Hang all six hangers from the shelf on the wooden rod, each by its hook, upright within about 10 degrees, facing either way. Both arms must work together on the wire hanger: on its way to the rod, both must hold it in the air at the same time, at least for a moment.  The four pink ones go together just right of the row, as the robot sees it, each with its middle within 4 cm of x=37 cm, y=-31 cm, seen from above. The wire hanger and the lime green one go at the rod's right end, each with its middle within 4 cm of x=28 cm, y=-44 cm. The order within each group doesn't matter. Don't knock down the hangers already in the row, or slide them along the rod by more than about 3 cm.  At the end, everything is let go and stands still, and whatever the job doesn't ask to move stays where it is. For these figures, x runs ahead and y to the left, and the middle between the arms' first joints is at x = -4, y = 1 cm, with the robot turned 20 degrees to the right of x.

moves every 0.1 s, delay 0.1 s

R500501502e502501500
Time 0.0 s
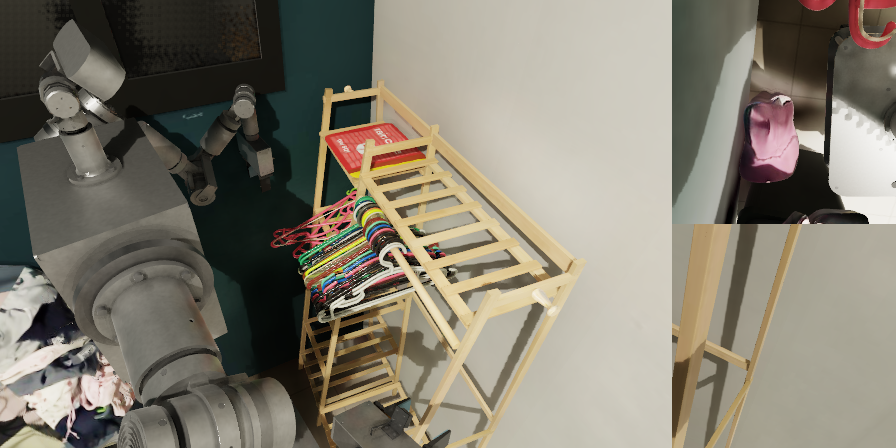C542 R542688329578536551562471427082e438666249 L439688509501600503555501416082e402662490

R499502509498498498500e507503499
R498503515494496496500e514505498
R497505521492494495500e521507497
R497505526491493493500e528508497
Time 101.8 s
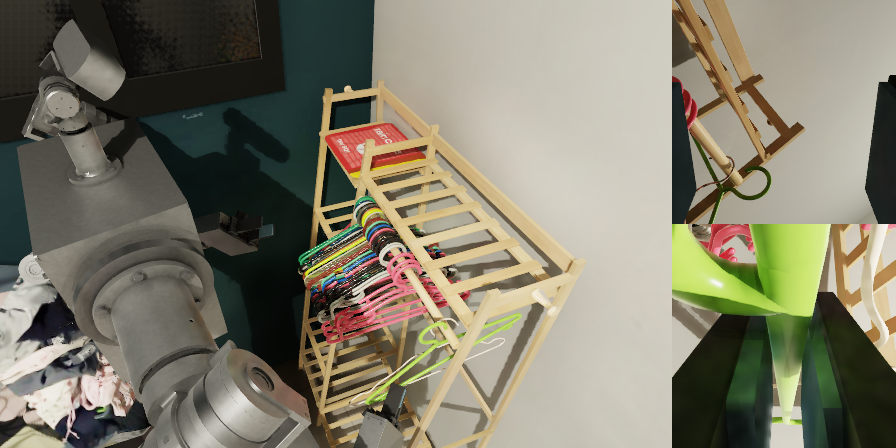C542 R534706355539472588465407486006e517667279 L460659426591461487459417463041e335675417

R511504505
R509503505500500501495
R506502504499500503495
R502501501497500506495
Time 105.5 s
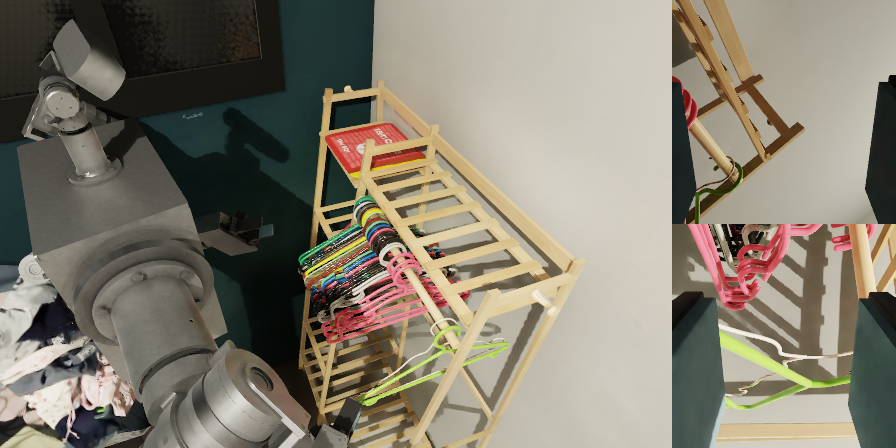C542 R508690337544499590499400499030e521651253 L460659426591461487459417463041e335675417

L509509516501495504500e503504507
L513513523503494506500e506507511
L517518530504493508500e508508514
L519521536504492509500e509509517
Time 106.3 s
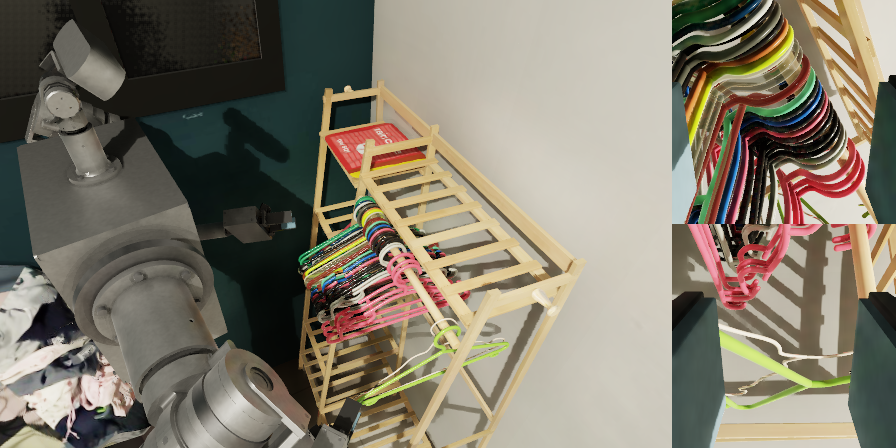C542 R508690337544499590499400499030e521651253 L473676452599487506492414450041e341681428

L515530541505494516500e514508526
L512530540505494516500e515507526
L509529537505495516500e515506525
L507527534505497517500e515505525
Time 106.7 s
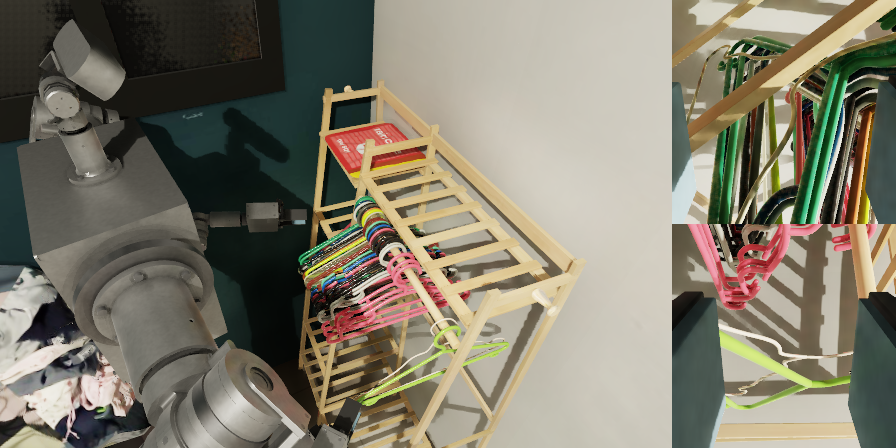C542 R508690337544499590499400499030e521651253 L479690470598512516519419444041e347684439

L504525530504498517500e515503524
L501521525504499515500e513502523
L499519521504500514500e512501521
L498517518503500513500e511500519
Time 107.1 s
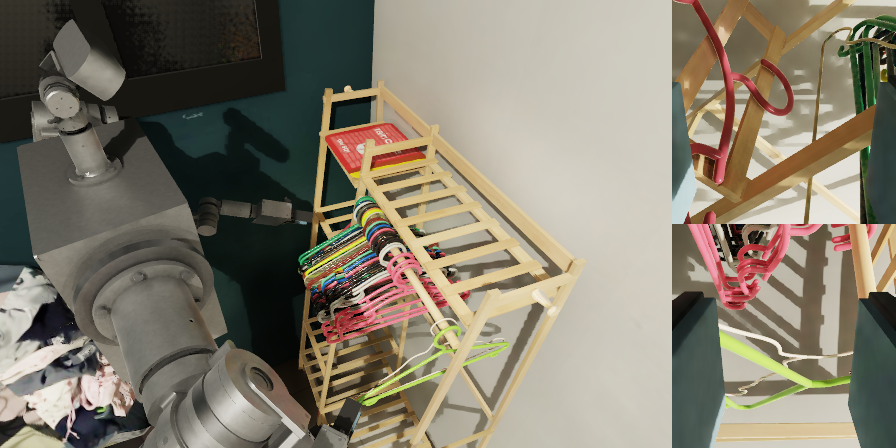C542 R508690337544499590499400499030e521651253 L480704483590538520542432440041e353685450

L497513515502501511500e510500517
L497510511502501509500e508499514
L498506508501501506500e506499510
L499503504501501503500e503500505
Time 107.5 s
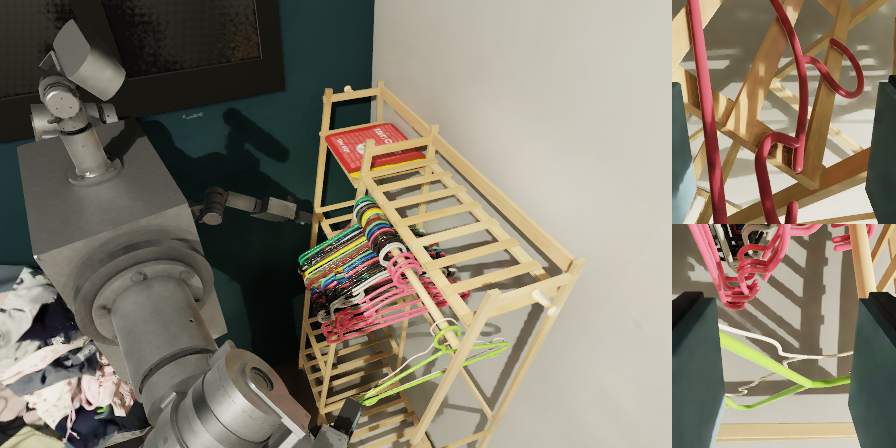C542 R508690337544499590499400499030e521651253 L478708488585549520550439438041e357685456

L499501503e501500502
hold
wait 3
L503505498499499502500e504500501
L508520495497498506500e513500504
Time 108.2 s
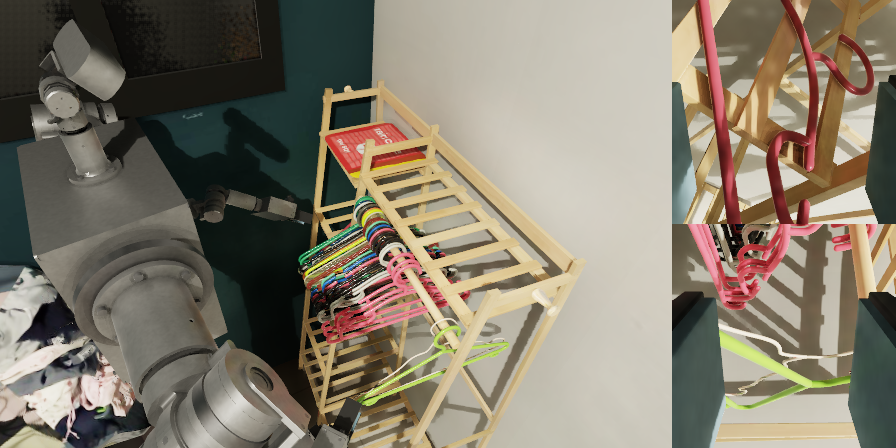C542 R508690337544499590499400499030e521651253 L478710489583551521552441438041e359685458

L514533494496496509500e522500508
L517537495497494511500e529499509
L516534497499493511500e530498509
L513525499501493508500e526497508
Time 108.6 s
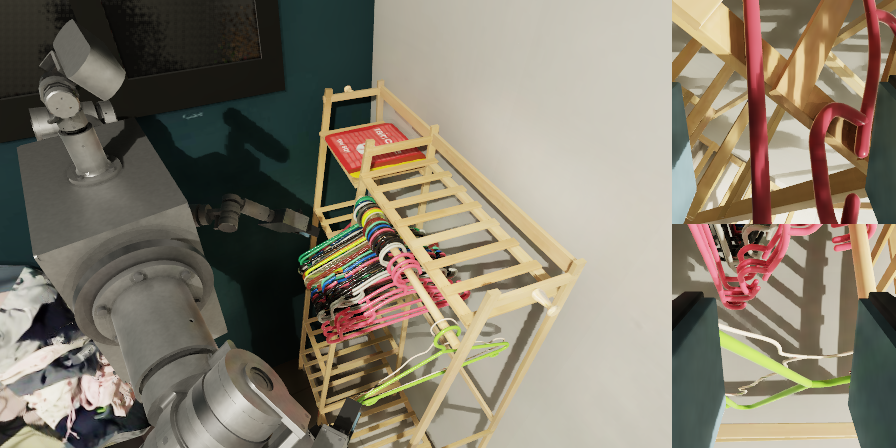C542 R508690337544499590499400499030e521651253 L483723487574563524564446445041e367685460

L508514501502496505500e516498506
L504505500e507499502
hold
hold
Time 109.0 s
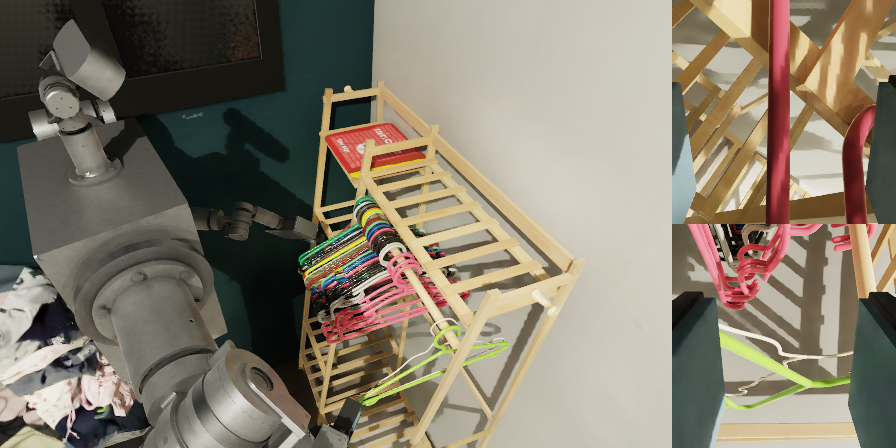C542 R508690337544499590499400499030e521651253 L486729487568567528570451448041e373684462

hold
hold
L503503502500500500485
L506507503500500500485
L508509503500500499495
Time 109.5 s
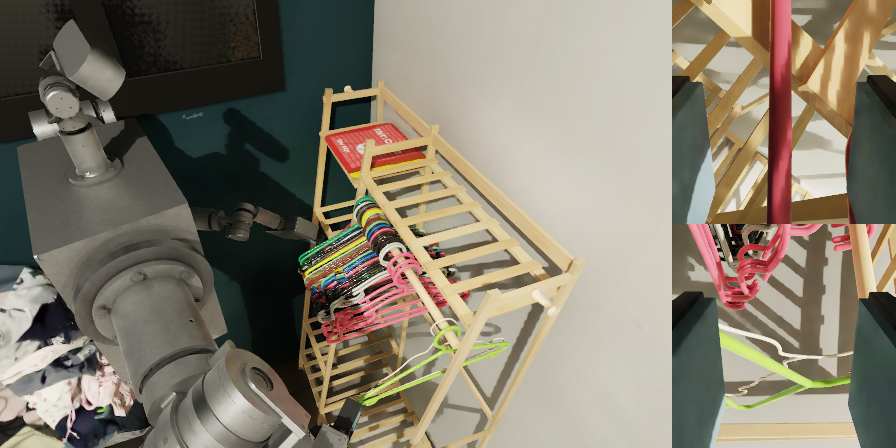C542 R508690337544499590499400499030e521651253 L487730487568568528570452448029e374684462

L508509502
L507509502
L507509503
L508508503
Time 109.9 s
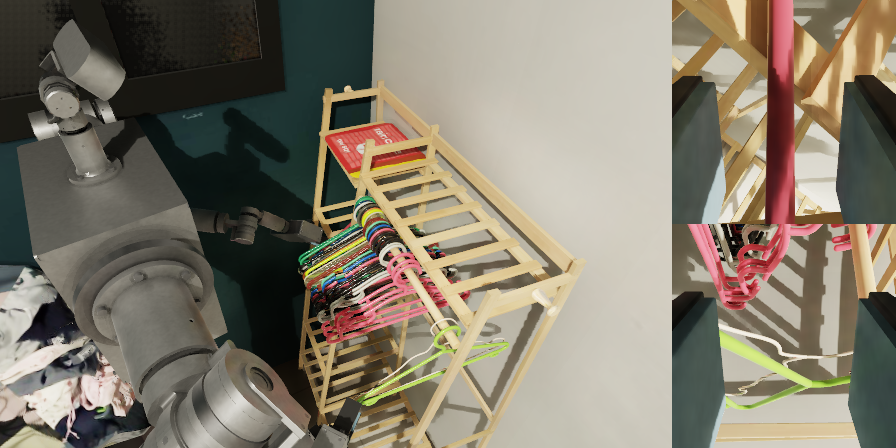C542 R508690337544499590499400499030e521651253 L491735489569567528570451448027e377684462

L508508503
L507507503
L506506503
L504504502
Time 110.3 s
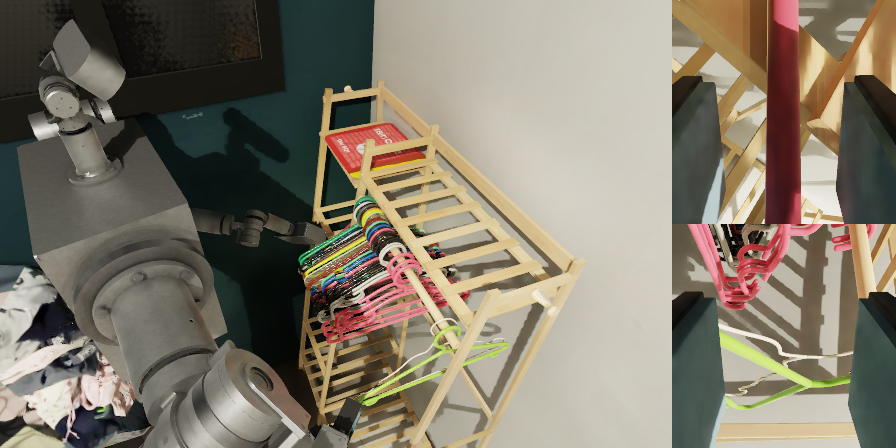C542 R508690337544499590499400499030e521651253 L493737490569567528570451448027e380683462

L503503502
L502501501500500500473
L501500500500500500473
L500500500500500500488
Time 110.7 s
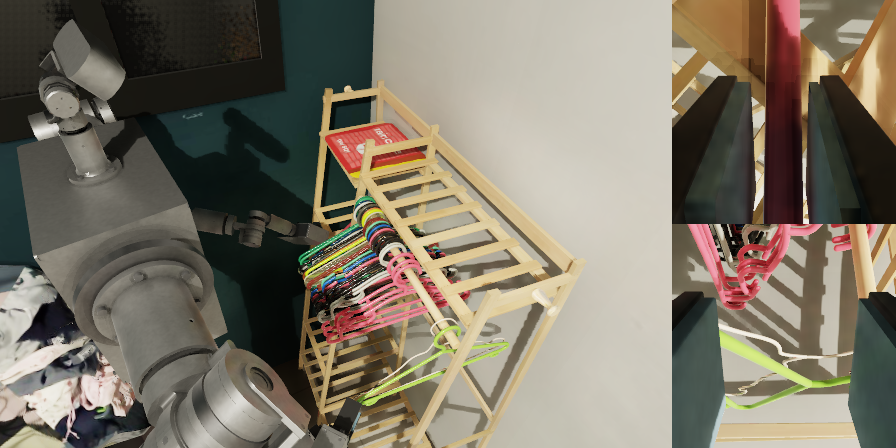C542 R508690337544499590499400499030e521651253 L494738490569567528570451448010e381683462

L500500500500500500492
L500500500500500500492
L500500500500500500492
L500496502499499499492
L499492503
L498487507497498496492
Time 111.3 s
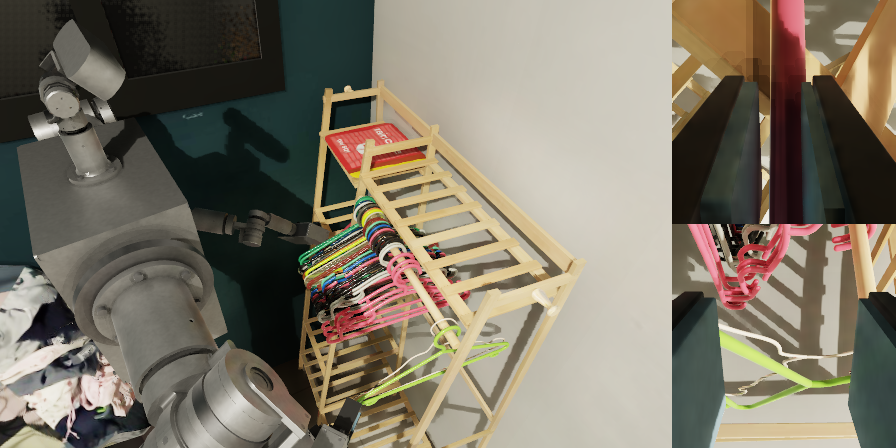C542 R508690337544499590499400499030e521651253 L495737490569567528570450449009e381683462

L496485511495496493492
L494483516494494491492
L494483518493493489492
L493483520491492488492
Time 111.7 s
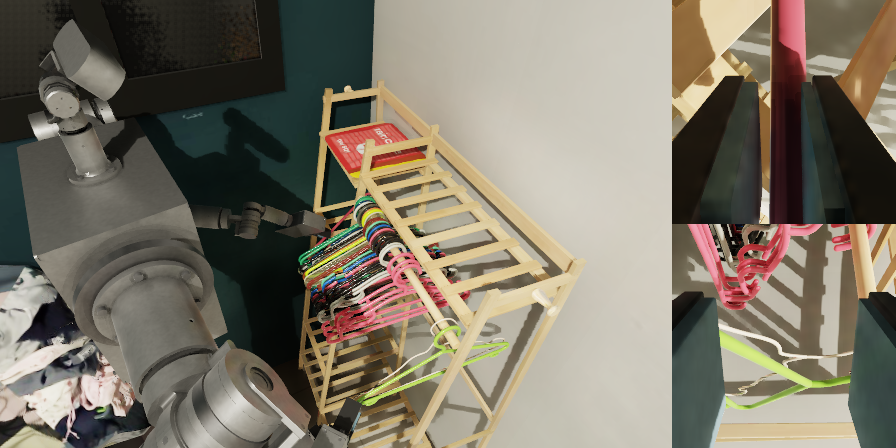C542 R508690337544499590499400499030e521651253 L494728497576559529565436460009e376683464

L492484521491492488492e484501503
L493487518493494490492
L494491515494495492492
L497495508497497495492
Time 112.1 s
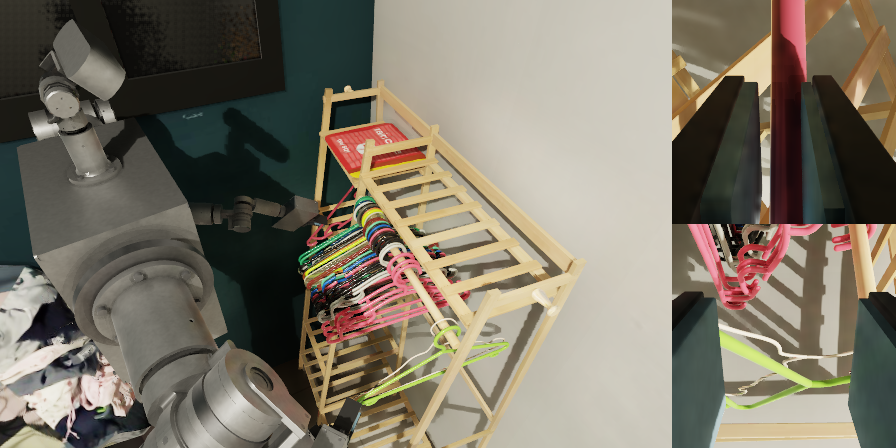C542 R508690337544499590499400499030e521651253 L491722504582550530557422474009e371684464

L499500502
hold
hold
hold
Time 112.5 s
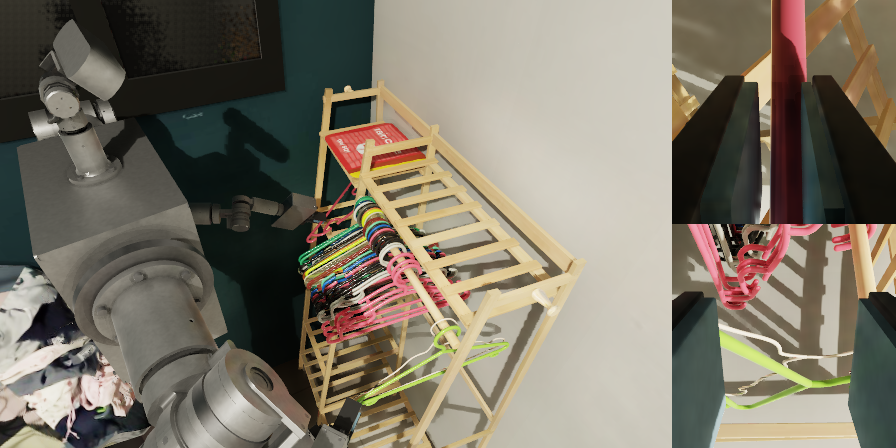C542 R508690337544499590499400499030e521651253 L491722505582549530556421475009e369684463

hold
L499500498e498500500
L495500493498501498492e492501497
L490501487496502494492e483502492
L484501481495502492492e475503488
L478500476494502491492e468502485
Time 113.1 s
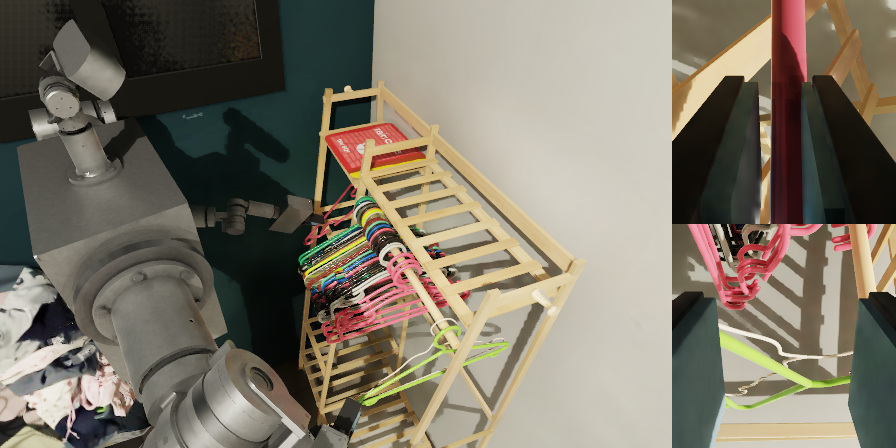C542 R508690337544499590499400499030e521651253 L488722501586544527550417477009e365685461

L473495472493503488492e463501482
L468492470492503487492e459498479
L462488468491503487492e456495478
L459483467491503487492e454491478
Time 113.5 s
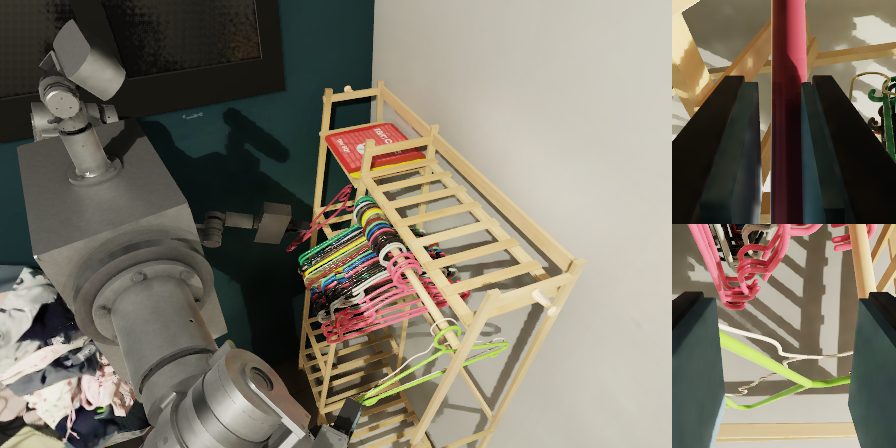C542 R508690337544499590499400499030e521651253 L474717487595527517530406486009e347684452

L456477468492503486492e454488477
L454473469492503486492e455484478
L455472472492503487492e459482480
L456469474493504487492e462480481
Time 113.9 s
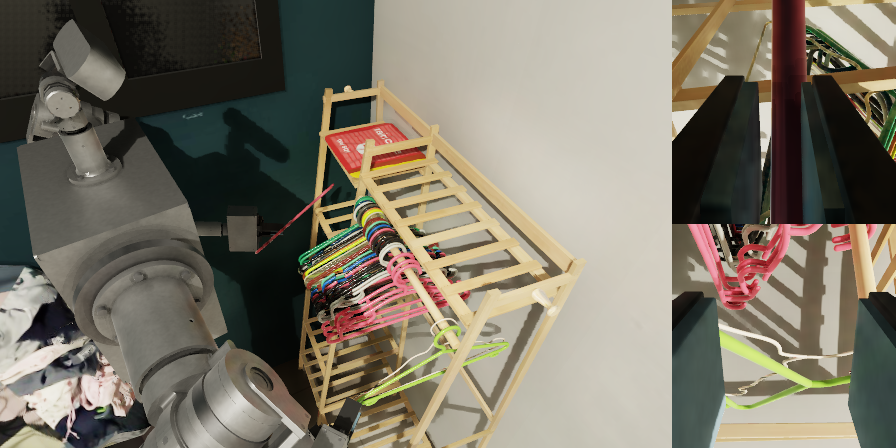C542 R508690337544499590499400499030e521651253 L458706475599510511510401496009e330679444

L461470477494503489492e467480484
L464472480494502491492e471480486
L470475484495502492492e477483489
L478483489497502495492e484487493
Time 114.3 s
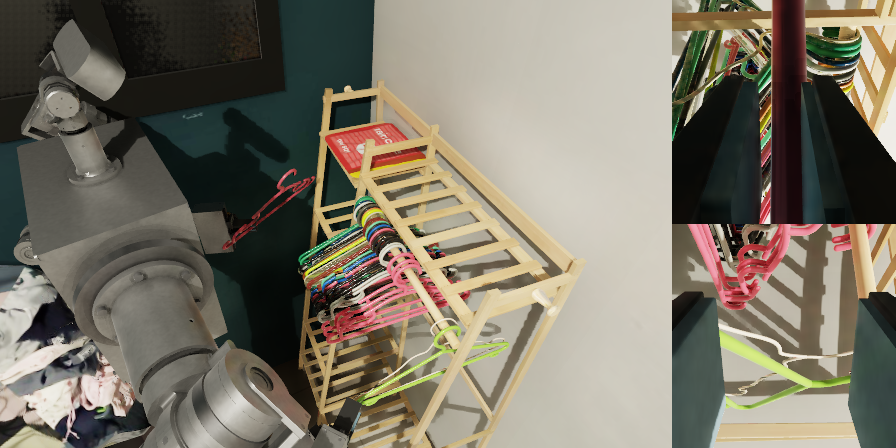C542 R508690337544499590499400499030e521651253 L440691464599492506492400506009e317671437

L488490494498501497492e491492496
L496498498e497497498
L499500499
hold
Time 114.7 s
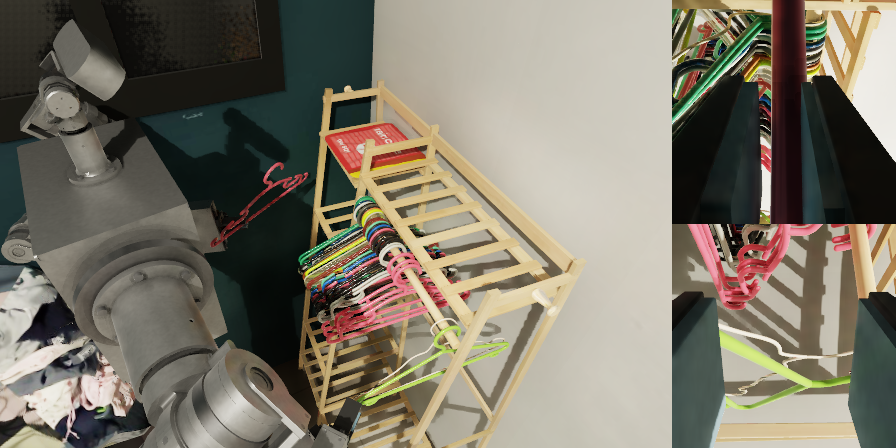C542 R508690337544499590499400499030e521651253 L437689463599490506489401507009e314668435

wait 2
L510494489504502496492e509506498
L535478459514506486492e533521490
L559455424524511474492e562533482
L565434402527513465492e580534480
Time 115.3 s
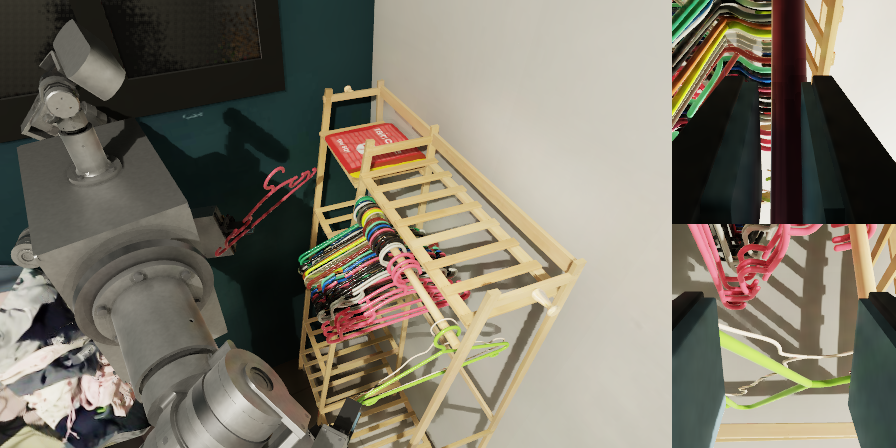C542 R508690337544499590499400499030e521651253 L450679444595470491469406489009e327674432

L550430405524512464492e577523484
L528451435515508475492e553512491
L511478477505502490492e521503496
L502496496
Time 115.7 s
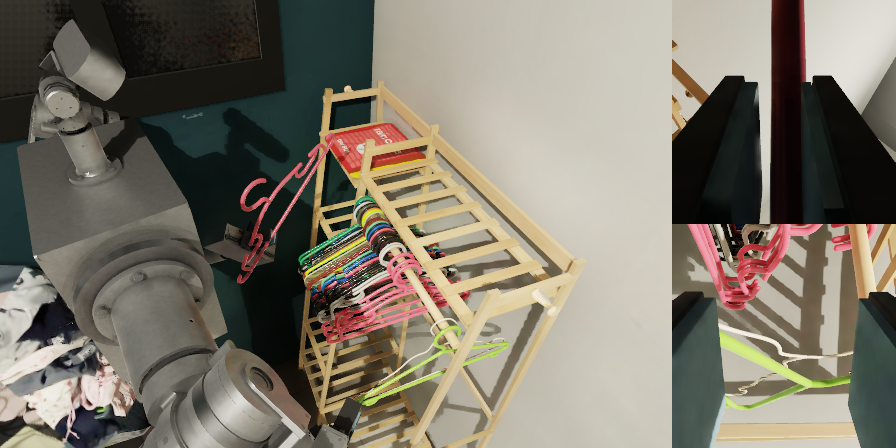C542 R508690337544499590499400499030e521651253 L464658417576442471435428474009e349682427

hold
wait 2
R497500504501498499500e500502503
R489500516504494497500e500509513
R478500531508489494500e498519526
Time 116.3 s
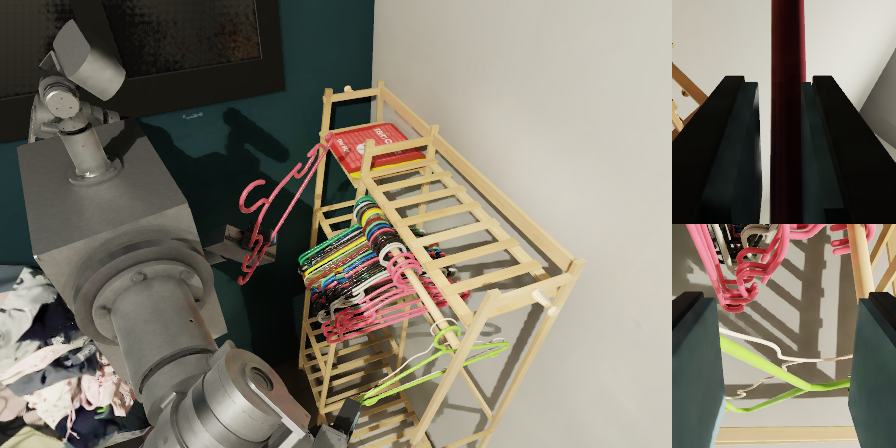C542 R507690338542497591497400498030e521652255 L464658416576442470435429474009e350682427

R468499544512486491500e495526537
R460496553515484489500e491530547
R453493559518483487500e486531554
R451490560518485487500e481529557
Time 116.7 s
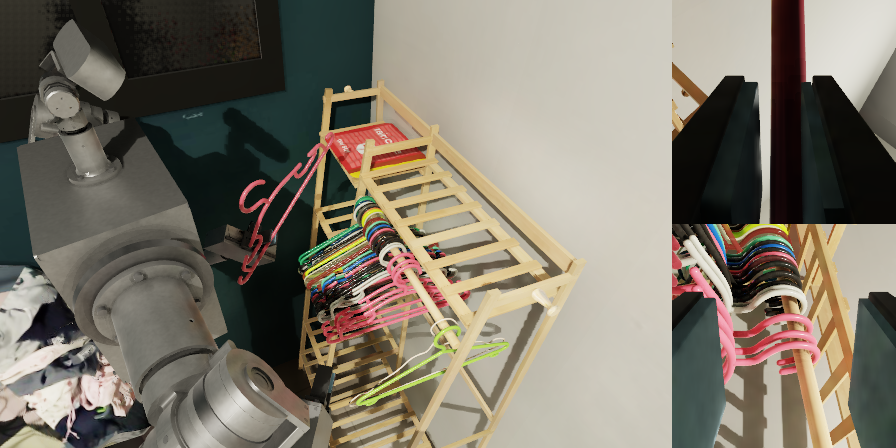C542 R493689358519474595485404477030e518662271 L464658416576442470435429474009e350682427

R451487559518487487500e477524558
R452484557517489488500e473520557
R458483550514492490500e474513549
R464483542512494492500e475509542
